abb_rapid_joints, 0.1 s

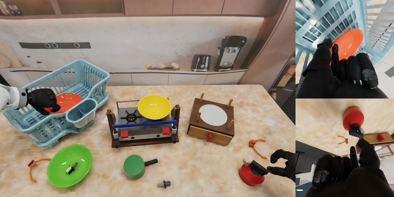R joints -133 -68 121 -120 -48 9 17, 325 -425 135, 45 46 -77, -70 71 2, 24, tips -4 -136 184, -6 -164 184, -10 -140 106, 3 -137 95, 18 -130 87. L joints 35 -39 -32 -42 94 -45 31, 554 449 122, -15 7 -99, 86 -49 -16, 9, tips 2 144 177, 2 163 173, -15 141 92, 4 140 85, 17 139 82. Camera 92 -13 692, 70 2 -71, 2 -100 -1
T_ROB_R: MoveAbsJ [-133.5,-68.3,120.6,-120.3,-48.0,8.7,17.4], vmax, fine, tool0;
T_ROB_R: g_MoveTo 24.3;
T_ROB_R: Set_thumb [-4.0,-135.7,183.6];
T_ROB_R: Set_index [-5.8,-163.7,183.7];
T_ROB_R: Set_middle [-9.6,-140.3,105.7];
T_ROB_R: Set_ring [3.1,-137.3,94.9];
T_ROB_R: Set_little [18.3,-130.3,87.4];
T_ROB_L: MoveAbsJ [35.2,-39.1,-32.0,-42.3,94.4,-44.7,30.6], vmax, fine, tool0;
T_ROB_L: g_MoveTo 9.4;
T_ROB_L: Set_thumb [1.5,143.6,176.9];
T_ROB_L: Set_index [2.1,163.0,172.7];
T_ROB_L: Set_middle [-14.6,140.8,92.0];
T_ROB_L: Set_ring [3.7,140.2,85.1];
T_ROB_L: Set_little [17.1,139.1,81.5];

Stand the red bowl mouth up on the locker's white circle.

T_ROB_R: g_MoveTo 29.1;
T_ROB_R: Set_thumb [-3.1,-136.5,183.1];
T_ROB_R: Set_index [-5.8,-163.7,183.6];
T_ROB_L: MoveAbsJ [34.6,-37.4,-33.1,-45.0,93.2,-46.4,28.6], vmax, fine, tool0;
T_ROB_L: g_MoveTo 0.0;
T_ROB_L: Set_thumb [2.0,144.2,176.5];
T_ROB_L: Set_index [2.3,162.5,172.3];
